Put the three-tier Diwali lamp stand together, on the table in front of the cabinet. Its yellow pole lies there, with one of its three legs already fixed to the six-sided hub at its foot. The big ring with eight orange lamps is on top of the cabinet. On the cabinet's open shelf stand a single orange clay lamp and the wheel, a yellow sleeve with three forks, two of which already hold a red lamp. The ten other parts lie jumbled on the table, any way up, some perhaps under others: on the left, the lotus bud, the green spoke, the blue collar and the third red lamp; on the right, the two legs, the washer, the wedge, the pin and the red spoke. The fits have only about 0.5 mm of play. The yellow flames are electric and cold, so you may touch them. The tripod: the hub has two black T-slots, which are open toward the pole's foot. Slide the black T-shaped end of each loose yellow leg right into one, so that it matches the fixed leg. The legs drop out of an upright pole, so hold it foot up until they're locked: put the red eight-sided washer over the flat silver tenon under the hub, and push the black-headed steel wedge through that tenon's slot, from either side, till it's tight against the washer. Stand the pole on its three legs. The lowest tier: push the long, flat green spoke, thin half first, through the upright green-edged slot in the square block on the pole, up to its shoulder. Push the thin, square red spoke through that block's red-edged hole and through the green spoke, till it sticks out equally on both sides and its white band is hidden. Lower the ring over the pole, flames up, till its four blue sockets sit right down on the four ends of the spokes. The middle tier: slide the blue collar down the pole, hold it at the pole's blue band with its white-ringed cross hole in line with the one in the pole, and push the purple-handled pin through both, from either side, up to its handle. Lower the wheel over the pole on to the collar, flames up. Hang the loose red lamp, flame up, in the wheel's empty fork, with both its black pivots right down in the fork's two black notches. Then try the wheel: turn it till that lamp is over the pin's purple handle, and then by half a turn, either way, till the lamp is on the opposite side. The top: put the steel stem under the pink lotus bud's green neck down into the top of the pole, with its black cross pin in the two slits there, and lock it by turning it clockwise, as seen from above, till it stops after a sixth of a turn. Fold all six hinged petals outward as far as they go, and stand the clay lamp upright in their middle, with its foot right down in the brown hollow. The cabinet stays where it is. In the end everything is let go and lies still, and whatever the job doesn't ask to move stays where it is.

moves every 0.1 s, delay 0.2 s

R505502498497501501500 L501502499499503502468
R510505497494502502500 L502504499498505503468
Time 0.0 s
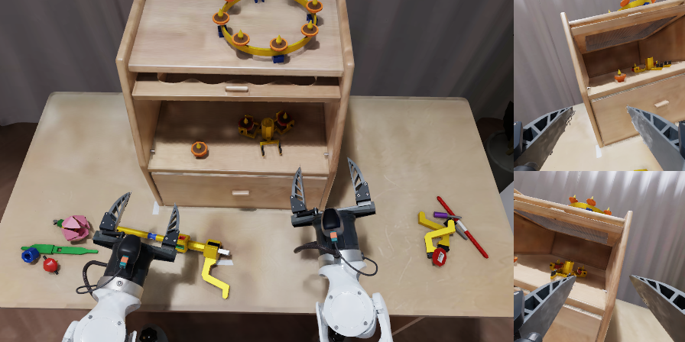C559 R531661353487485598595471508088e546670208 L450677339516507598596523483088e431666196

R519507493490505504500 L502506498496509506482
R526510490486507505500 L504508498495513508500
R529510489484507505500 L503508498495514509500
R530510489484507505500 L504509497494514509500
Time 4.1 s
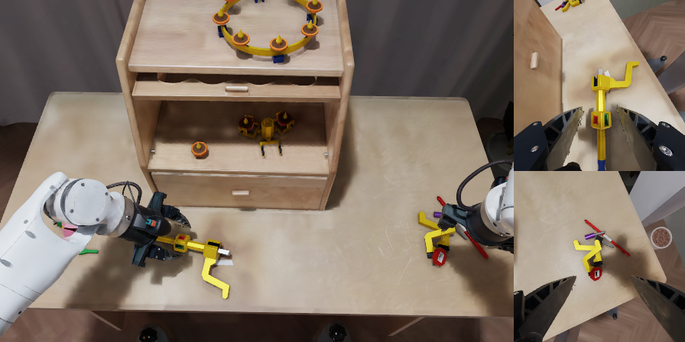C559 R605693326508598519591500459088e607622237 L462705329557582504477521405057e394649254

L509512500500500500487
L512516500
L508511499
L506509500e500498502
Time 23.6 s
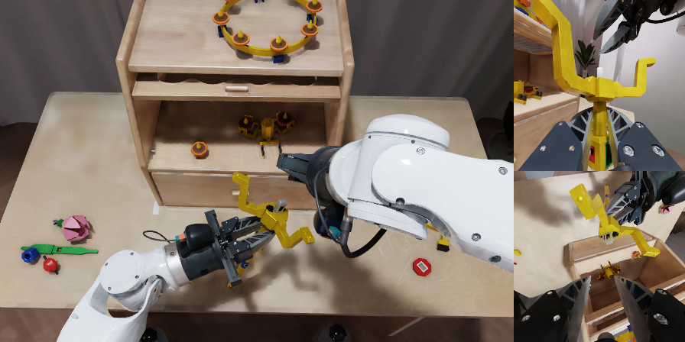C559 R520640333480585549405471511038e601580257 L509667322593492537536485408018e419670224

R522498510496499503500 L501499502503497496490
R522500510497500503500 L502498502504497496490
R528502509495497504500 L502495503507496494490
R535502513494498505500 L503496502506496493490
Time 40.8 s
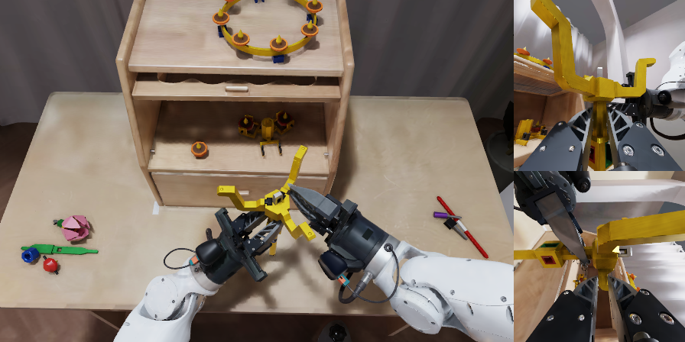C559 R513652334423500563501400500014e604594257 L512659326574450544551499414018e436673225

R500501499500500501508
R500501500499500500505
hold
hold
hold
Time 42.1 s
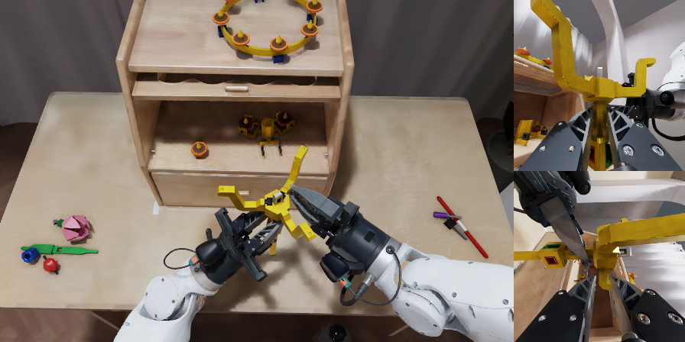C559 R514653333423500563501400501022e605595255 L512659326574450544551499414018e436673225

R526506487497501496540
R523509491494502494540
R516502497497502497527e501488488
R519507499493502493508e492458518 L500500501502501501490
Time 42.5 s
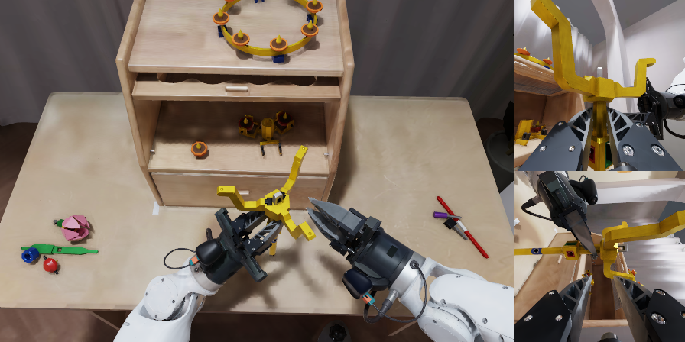C559 R523656327423506563497400505045e609596243 L512659326574450544551499414018e436673225

R526520498488502487500 L500501501503502502490
R517512497493501491500 L500502501
R517513497492501492500 L499503501504505503490
R525519497488502489500 L499504502508508506490
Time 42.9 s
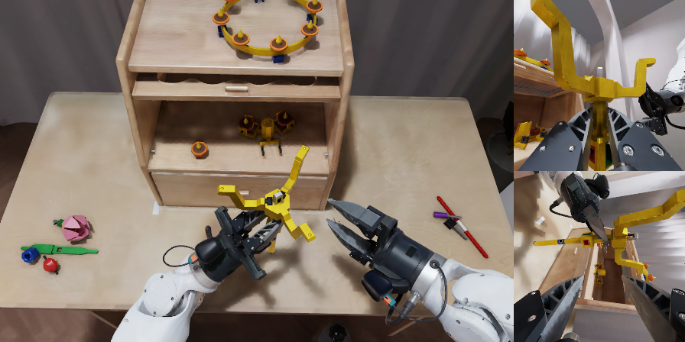C559 R531660326426521564487402517062e606583244 L512659326576450542550502413018e436673227

R518512499493501491500e488475510 L498503504505505505490
R518512498492501491500e487477510 L499504503505506505490
R525520497487502488500 L499505502508509507490
R517512499493501492500 L497503505506505504490
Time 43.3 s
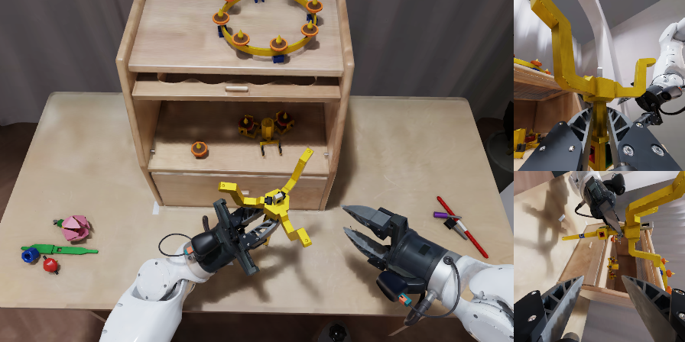C559 R539666325431538562476408530062e602574247 L512659326582452531541512410018e433672233

R518511499493501492500 L498504504505505504490
R526519497488502488500 L499505502507508506490
R519511500493501491500 L497502504505504504490
R518511500493501492500 L499503503502502503490
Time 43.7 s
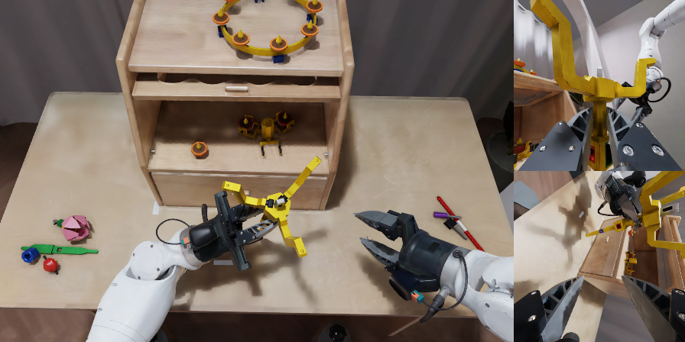C559 R547673324439556556465417545062e597566250 L512661327588455518530523408018e431671241

R526519497488502489500 L499504501503503503490
R518511500492501492500e486490513 L499502502502502502490
R517511500492500492500e485491516 L499501502
R525519497488501488500
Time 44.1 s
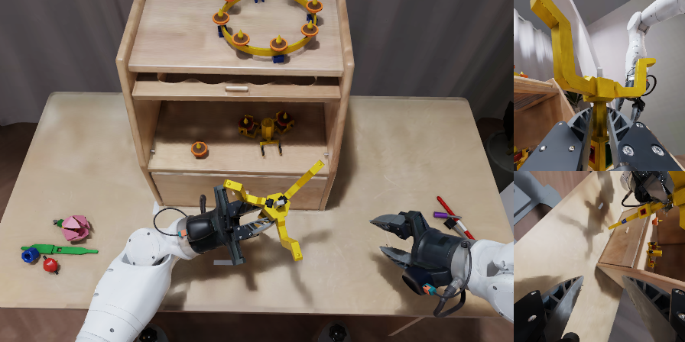C559 R556679323449570549457429556062e593562254 L511661327590458511525530408018e429669246

R518512500493501492500 L499501501
R517512499492501492500
R525518497488502488500
R516511501493500492500
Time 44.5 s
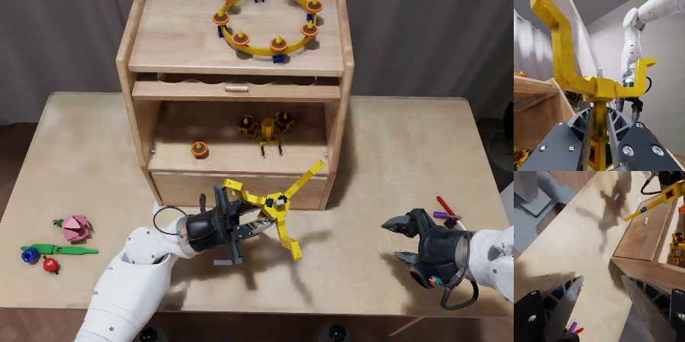C559 R564685322459582540450443566062e587559259 L511661327590459511525530408018e429669247

R517512500492500493500
R526518497488502489500
R517512501493501492500
R516512500492500492500
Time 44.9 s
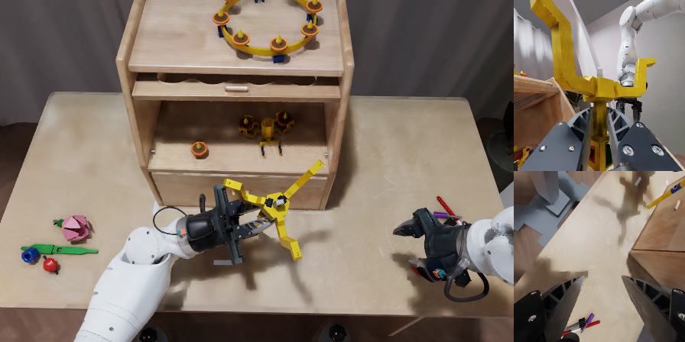C559 R573691320472592528446461574062e583559265 L511661327590459511525529408018e429669247

R522516497489501490500
R517512500492500492500
R514510500493500493500
R514509500494501493500
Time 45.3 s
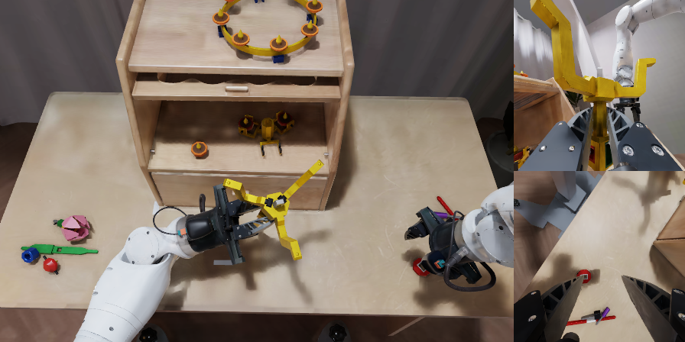C559 R581697319484597515443478579062e578562272 L511661328590459511525529408018e429669247

R512508501495500494500
R511507500495500495500
R508506501496500496500
R505504501498500498500
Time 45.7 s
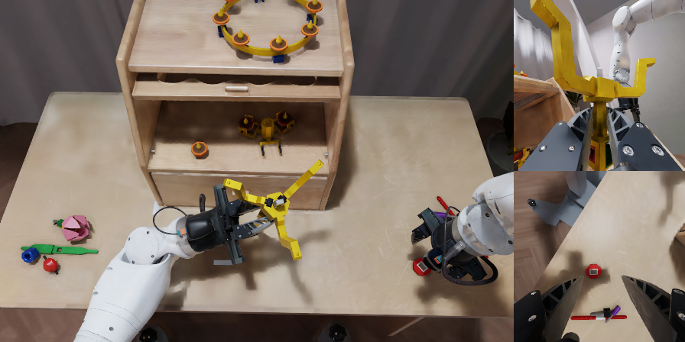C559 R586701319492599507443490582062e575565277 L511661328590459511525529408018e429669247

R504503501498500498500
R506503501497500497500
R506503501497500497500
R506504501498500497500
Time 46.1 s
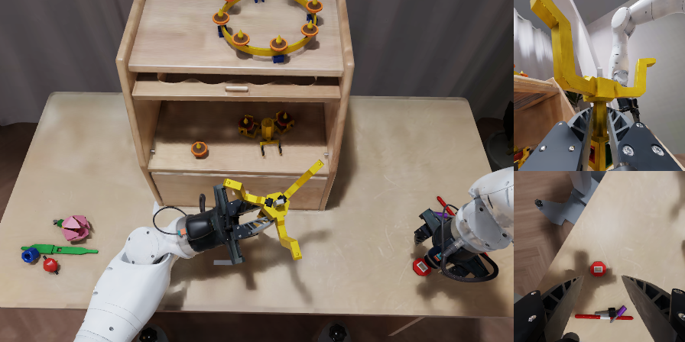C559 R588703318496600503443496582062e574567280 L511661328590459511525529408018e429669247

R503502501
hold
R501499502
R501499502
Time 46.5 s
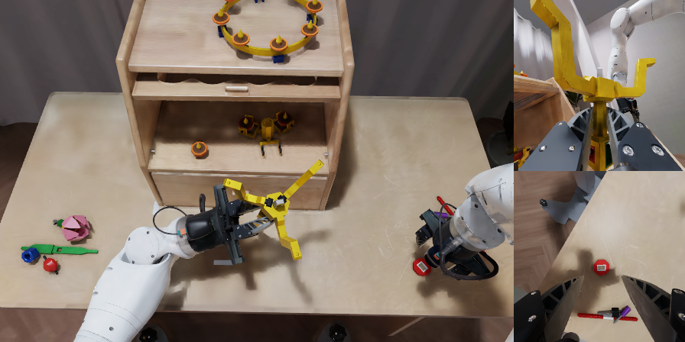C559 R590704318499600500443499582062e573568281 L511661328590459511525529408018e429669247

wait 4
R500504500500500500489
R500508500500500500489
R500515500500500500493
R500519501
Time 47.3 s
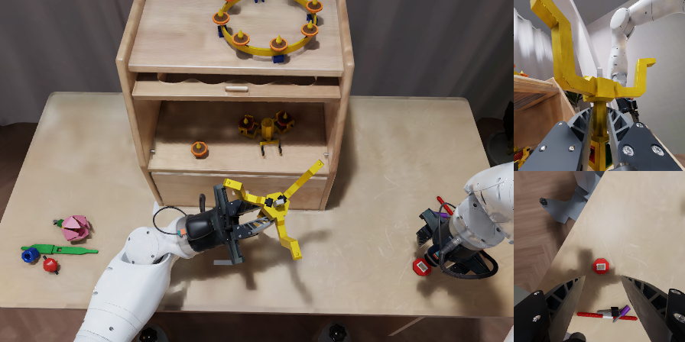C559 R590705319499600500443500582055e573569282 L511661328590459511525529408018e429669247

R499514499
R500511499
R500511500
R500511500
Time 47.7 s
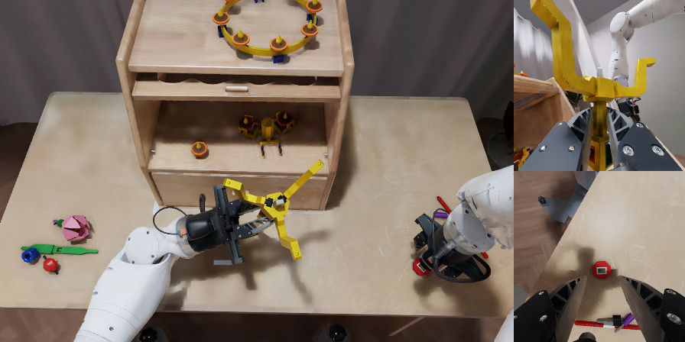C559 R590711319500600500443500582051e573573284 L511661328590459511525529408018e429669247

R499507500
R500506500
R500507500
R500508499
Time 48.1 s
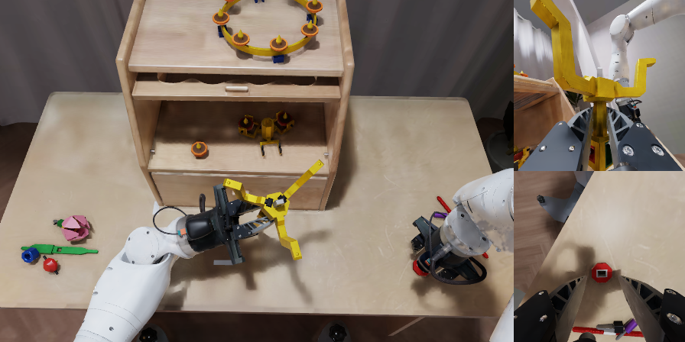C559 R590714319500600500443500582051e573576285 L511661328590459511525529408018e429669247

R499506500
R500505500
R500505500
R500504499
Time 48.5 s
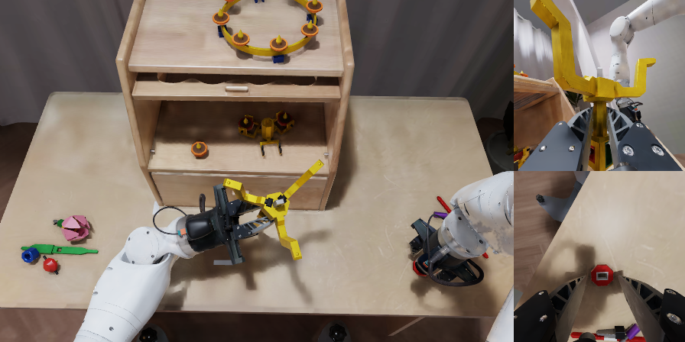C559 R590716319500600500443500582051e573578286 L511661328590459511525529408018e429669247

hold
hold
hold
R500500500500501500460
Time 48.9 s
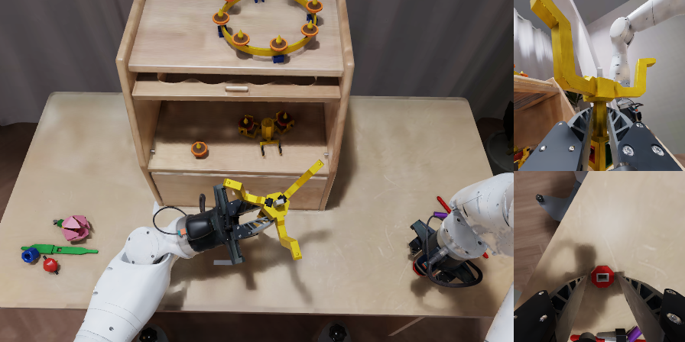C559 R590717319500600500443500582051e573579286 L511661328590459511525529408018e429669247

R500500500500501500460
R500500500500500500463
R500500500500500500463
R500500500500500500463
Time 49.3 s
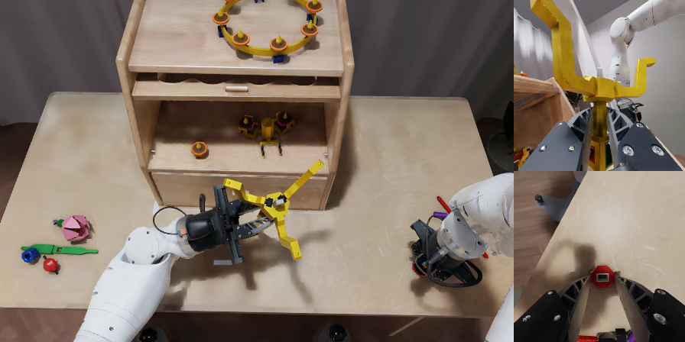C559 R590717319500600500444500583037e574579286 L511661328590459511525529408018e429669247

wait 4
R500495500
R500490500
R498480500500498500490
R496472501500496500490
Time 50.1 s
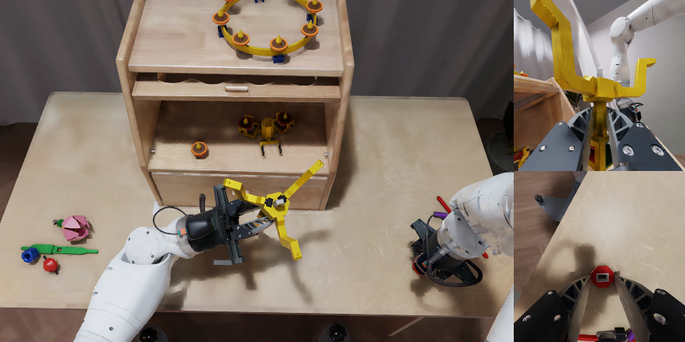C559 R590716319499600500444499583037e573578285 L511661328590459511525529408018e429669247

R487464505502491500490
R480460506504486499490
R474457507506483500490
R474456506506482500490
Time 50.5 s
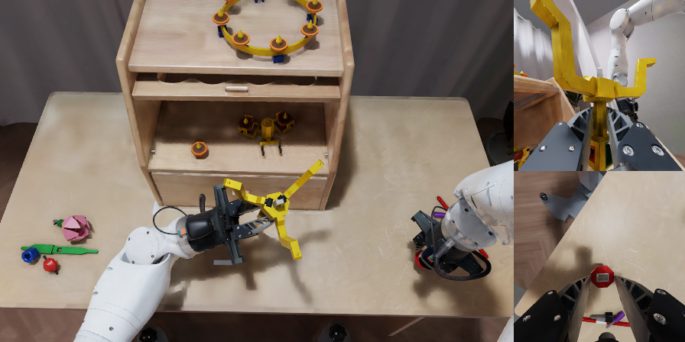C559 R587705320500600502435498576037e571568282 L511661328590459511525529408018e429669247

R473455504505482499490
R471455503505481499490
R468455501505481500490e492468467
R466454500506482501490e493470464
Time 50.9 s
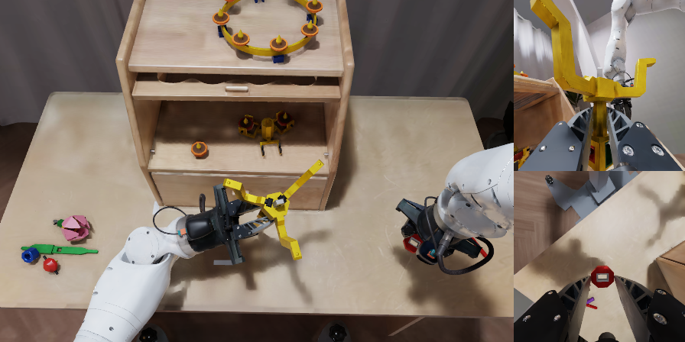C559 R576687322499600509417494556037e565553273 L511661328590459511525529408018e429669247

R463455500506482500490
R461456499505482500490
R457458498505482500490
R455460499506482500490
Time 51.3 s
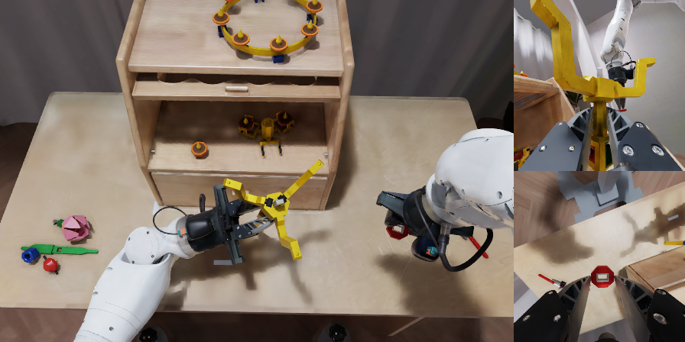C559 R562669322496599516405491531037e561542260 L511661328590459511525529408018e429669247

R452464498505482500490
R450467499505483499490
R457474500504486499490
R464480499503489500490e494496487
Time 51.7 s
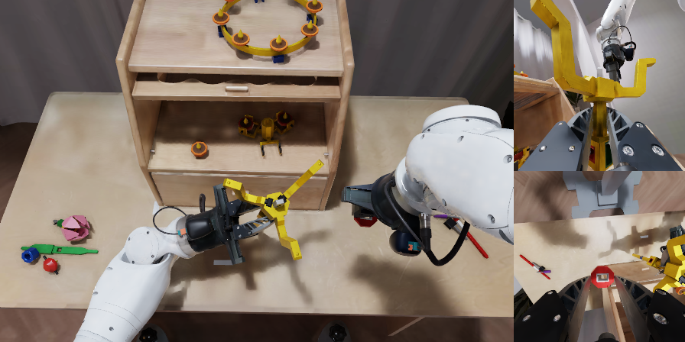C559 R543654321491597521401490505037e555535248 L511661328590459511525529408018e429669247

R467483499503491500490e496497490
R477489499502494500490
R477490499502493499490
R474488500502492499490
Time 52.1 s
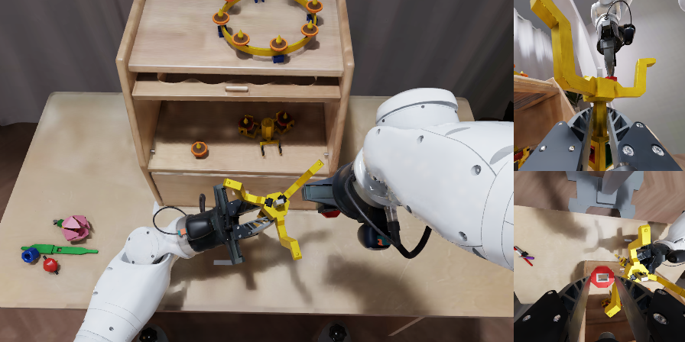C559 R528646321488596524401490489037e552533242 L511661328590459511525529408018e429669247

R474488500502493500490
R478490501502494500490
R486494500501496500490
R489497501501497500490
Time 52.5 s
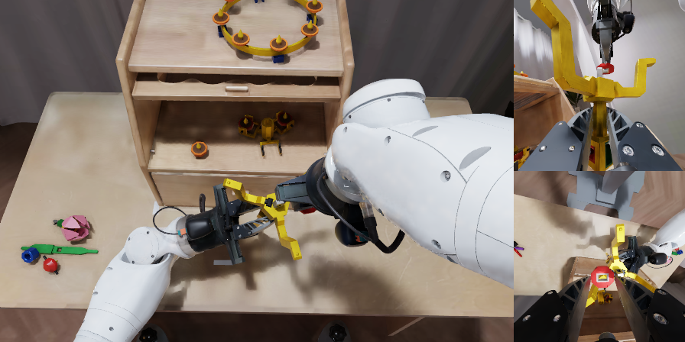C559 R519641321486596525403491480037e549532241 L511661328590459511525529408018e429669247

R489499501501497500490
R488499501501497500490
R490500501
R492500501500498500490
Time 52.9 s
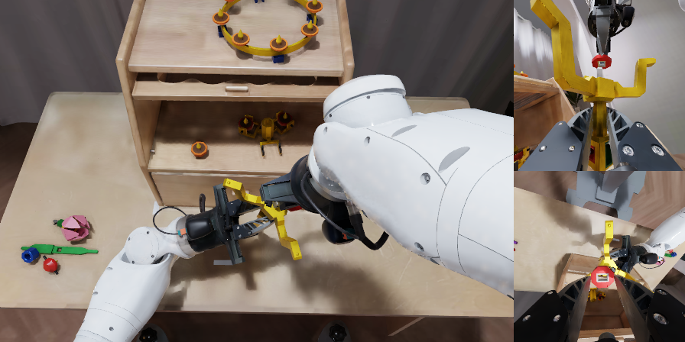C559 R514640321484595526404491475037e548532241 L511661328590459511525529408018e429669247

R493500500
R495503501
R498506501
R500505501
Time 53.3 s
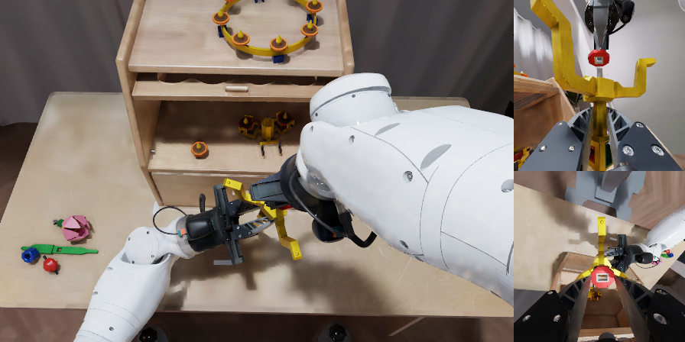C559 R510640321483595526404491473037e546532242 L511661328590459511525529408018e429669247

R500503500
hold
hold
hold
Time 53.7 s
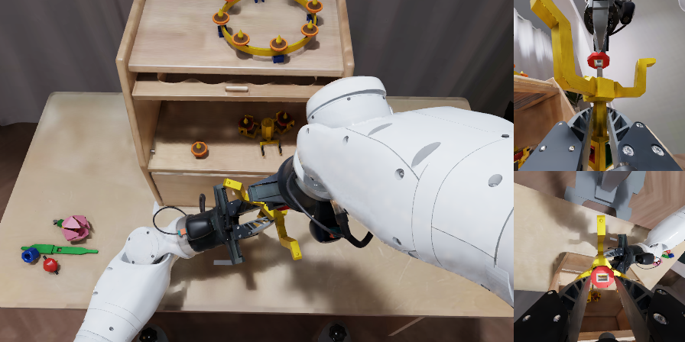C559 R510641322483595526404491473037e546532243 L511661328590459511525529408018e429669247

R500502500500499499490
R500505500
R500506501
R500506500
R500503500
R500501499
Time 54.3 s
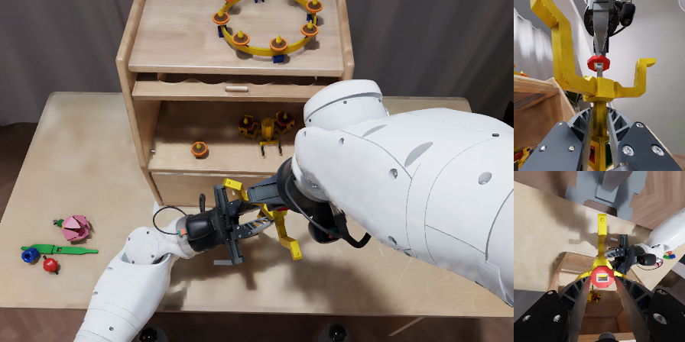C559 R510643322484595526404491472037e545532244 L511661328590459511525529408018e429669247

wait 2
R500502499500499500490
R499503499
R499504500
R499505500500499500490
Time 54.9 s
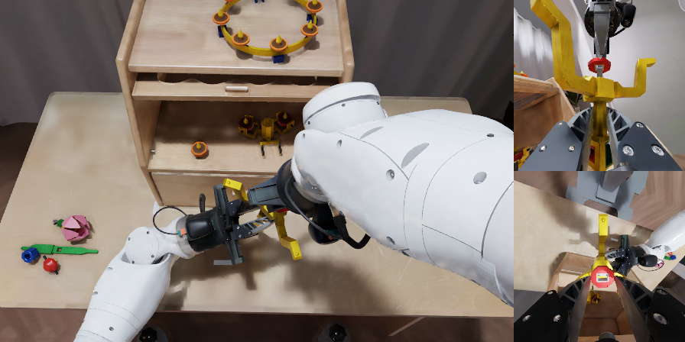C559 R510644322484595526405492471037e545532245 L511661328590459511525529408018e429669247

R499506501
R498507501
R499505501
R499505501
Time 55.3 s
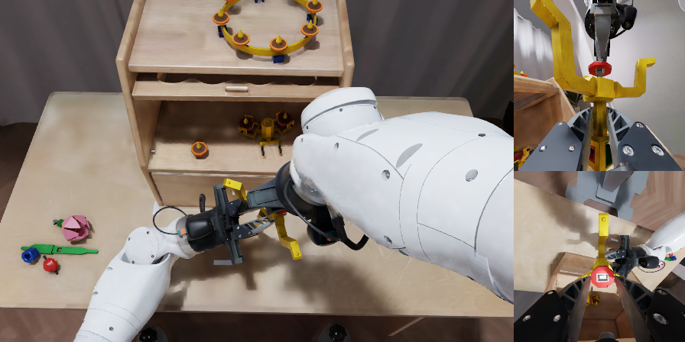C559 R509646322484595526405492471037e545533247 L511661328590459511525529408018e429669247

R499506501
R499505501
R499505501
R499507502
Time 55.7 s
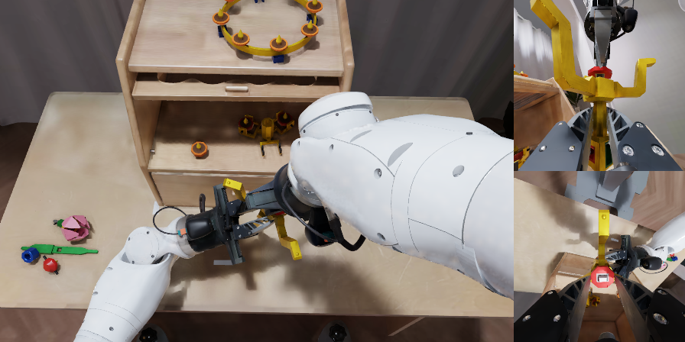C559 R509648323484595526405492471037e545533249 L511661328590459511525529408018e429669247

R499505501
R500504501
R499505501
R500504501
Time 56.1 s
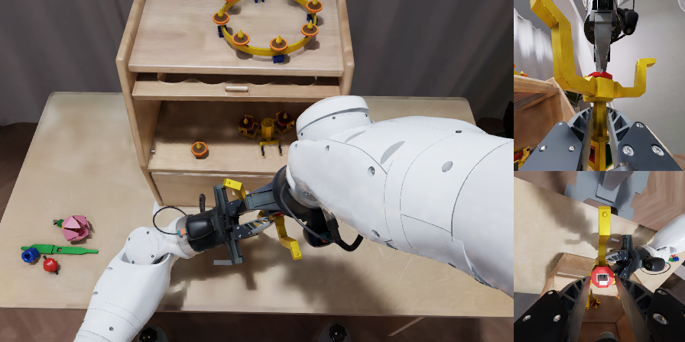C559 R509650324484595526405492471037e544534250 L511661328590459511525529408018e429669247

hold
hold
hold
R500501500500500500514
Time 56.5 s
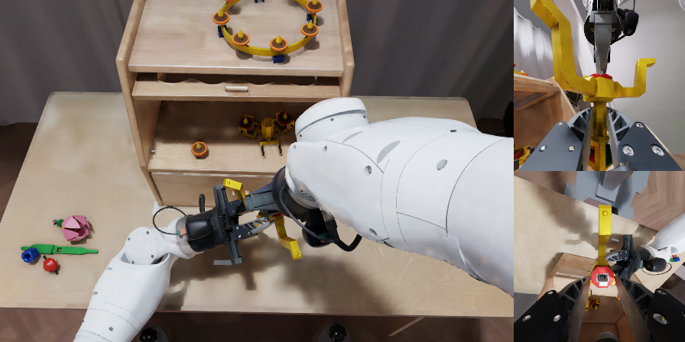C559 R508651324484595526405492470037e544534251 L511662328590459512525529408018e429669247

R500501500500500500508
R500501500500500500506
hold
hold
hold
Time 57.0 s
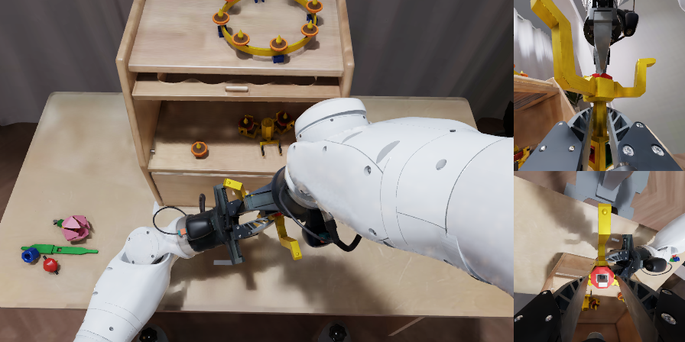C559 R508651324484595526405492470045e544534251 L511661328590459511525529408018e429669247

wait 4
R501495498
R502490497
R504481495
R506474494
R516482492502499501500
R526492490503498501500
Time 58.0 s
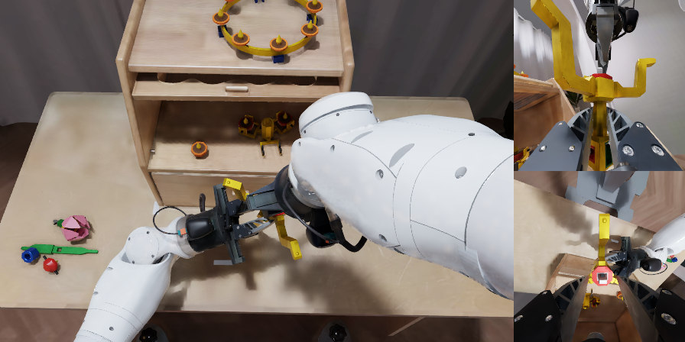C559 R510646322484595525405492470045e546533247 L511661328590458511525529408018e429669247

R531504488502498501500 L500501500500498500490
R531509490 L500500500499497499490
R532512490501499501500 L500500500498497498490
R521507494e526507493 L500499500499497499490
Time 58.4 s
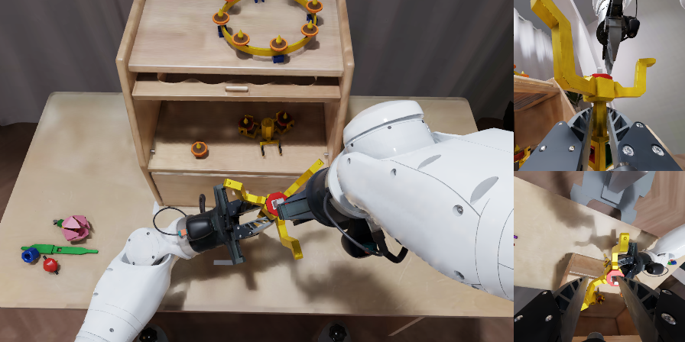C559 R521645318483594528406493466045e555533240 L511661328590458513526529408018e429669246

R521507495501499502500e526508493 L500499500498495498490
R528510496503497501500 L500498500496492496490
R532513494 L501499498496491496490
R520508495501500502500 L501498498498494497490
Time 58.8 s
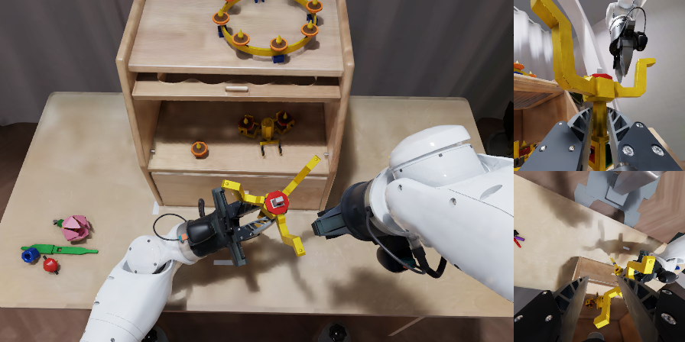C559 R532649316482594530407494463045e565536238 L511661328588456520533526409018e430670242

R521507499501499502500 L500497499498494497490
R529510501502498501500 L500498500497491496490
R534512502503499501500 L501498498496490496490
R522508501 L501498498497494497490
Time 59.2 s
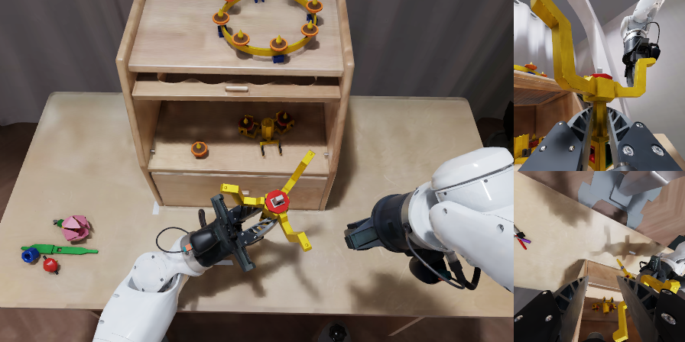C559 R542653315480593531409494460045e573539236 L511660328583453531544520412018e432672235

R522508504501500501500 L500497499497494497490
R528511508502498501500 L499498500496491496490
R533514508502499501500 L501498497496491495490
R523509505 L500498498498494497490
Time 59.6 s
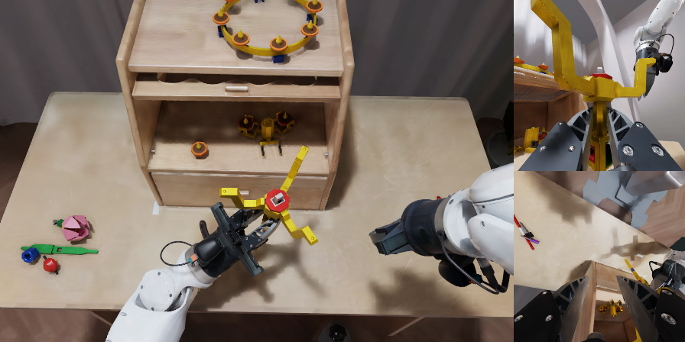C559 R553658316478592534410495457045e579542236 L511660328576451542554513417018e436673228

R522509507501499501500 L500497499498494497490
R527512511502498501500 L499497499497491496490e518498481
R533515511502499501500 L501497497497491496490e521497478
R522510507 L499498499498494497490
